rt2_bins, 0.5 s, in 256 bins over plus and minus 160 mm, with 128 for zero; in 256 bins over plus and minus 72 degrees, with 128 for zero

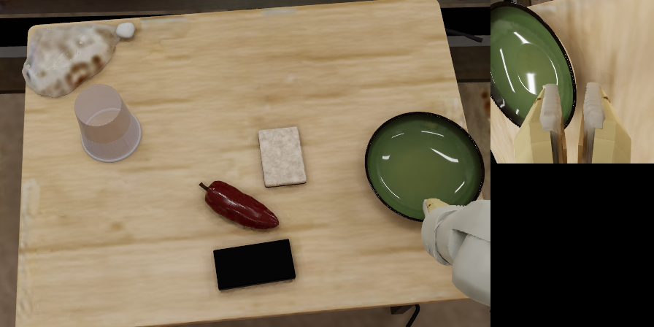R 457 -303 44, 45 -1 -89, -89 4 -45, 37. Camera 159 15 1083, 37 -2 -93, -6 -100 0

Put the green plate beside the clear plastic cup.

0 130 128 126 127 128 128 255
